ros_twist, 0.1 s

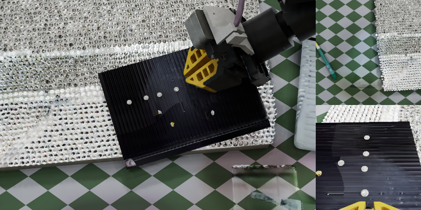R 321 -33 54, -27 82 -50, 95 31 0, 5. L 267 279 318, 46 2 -89, 2 -100 -1, 94. Camera 8 5 718, 38 1 -93, 0 -100 -1

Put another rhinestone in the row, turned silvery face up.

right_twist: {linear: {x: 0.000, y: 0.000, z: 0.000}, angular: {x: 0.00, y: 0.00, z: 0.00}}
right_gripper: {position: 0.001}
left_twist: {linear: {x: 0.000, y: 0.000, z: 0.000}, angular: {x: 0.00, y: 0.00, z: 0.00}}
left_gripper: {position: 0.094}
